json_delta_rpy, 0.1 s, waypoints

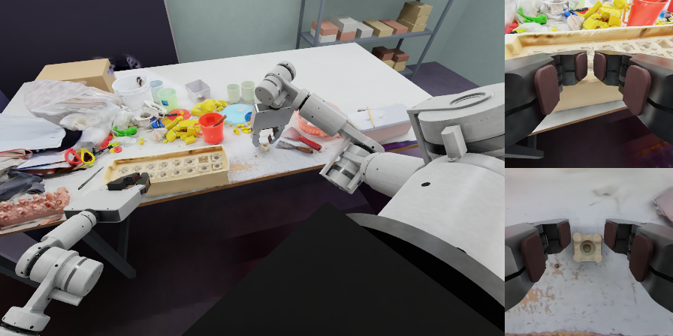R 644 -647 29, 33 -15 -93, -48 -88 -3, 55. L 750 -120 103, 63 -61 -47, -70 -72 1, 22. Base. Head -42 48. Camera 45 -42 785, 50 -45 -74, -67 -74 -1

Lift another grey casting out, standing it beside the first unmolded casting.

{"right": {"position": {"x": 0.4, "y": 0.1, "z": 2.1}, "rotation": {"roll": 0.1, "pitch": 0.2, "yaw": 0.0}, "grip": 0.56}, "left": {"position": {"x": 0.0, "y": -0.1, "z": 0.1}, "rotation": {"roll": 0.7, "pitch": 0.4, "yaw": 0.0}, "grip": 0.22}, "head": {"pan": 0.2, "tilt": 0.0}}
